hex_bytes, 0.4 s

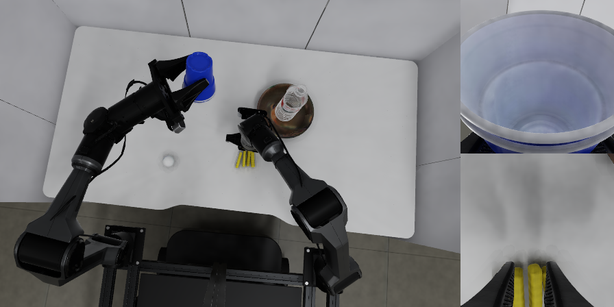R 62 976 179, 1 100 -1, 99 -1 -14, 18. L -67 584 254, 86 -23 45, -41 21 89, 55. Camera 1017, 0 99 16, 100 0 0

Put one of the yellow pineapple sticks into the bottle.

80E7F98F8807803801D6A80080080080080080075C
